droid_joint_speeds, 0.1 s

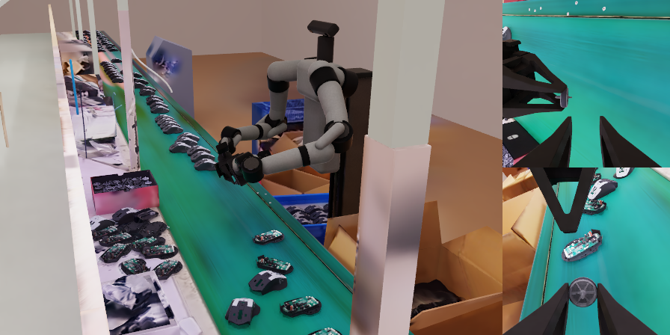R joints 8 31 -24 -126 12 36 -59, 354 68 144, -3 94 -33, 93 -9 -35, 24. L joints -20 52 -25 -92 -6 -76 -75, 355 139 172, -25 -66 -71, -23 75 -62, 23. Camera 916 1763 842, -32 -88 -34, -94 34 0

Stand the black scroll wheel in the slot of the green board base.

[0.00, -0.04, -0.06, 0.03, -0.03, -0.07, -0.02, 0.81, 0.00, 0.00, 0.00, 0.00, 0.00, 0.00, 0.00, 0.75]
